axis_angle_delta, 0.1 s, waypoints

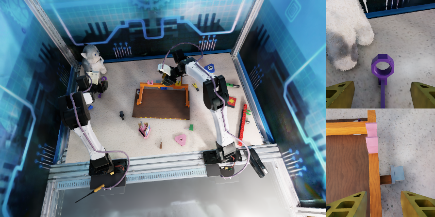R 480 -33 95, 15 66 -73, 98 -20 3, 32. L 531 368 65, 84 -20 -50, -23 -97 0, 56. Camera -185 9 982, 46 -2 -89, -9 -100 -2

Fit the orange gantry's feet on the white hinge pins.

right position: -0.5 1.5 -1.5; rotation: 0.72 0.40 0.57 3.5; gripper: 3.2
left rotation: 0.61 0.57 0.55 0.2; gripper: 5.5
